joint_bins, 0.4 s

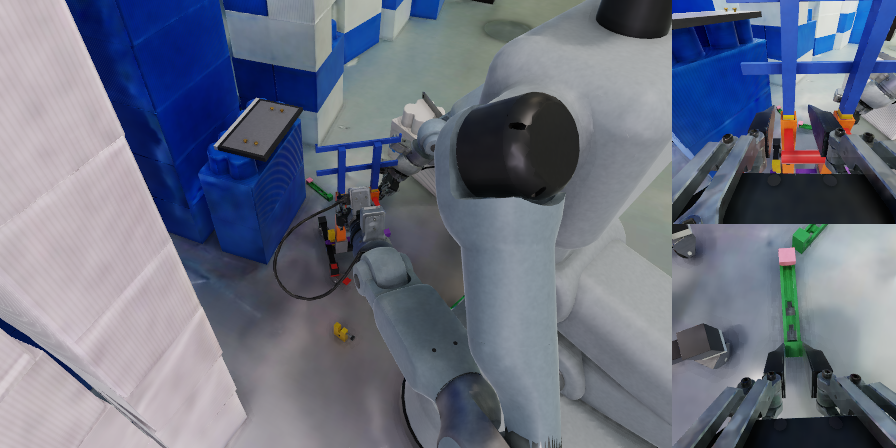R joints -14 50 -69 70 65 -16 0, 495 -168 40, 37 32 -87, 67 -74 1, 18. L joints 101 -66 -19 -119 -8 0 7, 367 77 311, 84 -48 -26, -50 -87 0, 33. Camera -143 566 1000, 50 -44 -75, -66 -75 0

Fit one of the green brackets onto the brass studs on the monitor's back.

145 99 143 183 139 91 142 0 128 128 128 128 128 128 128 86
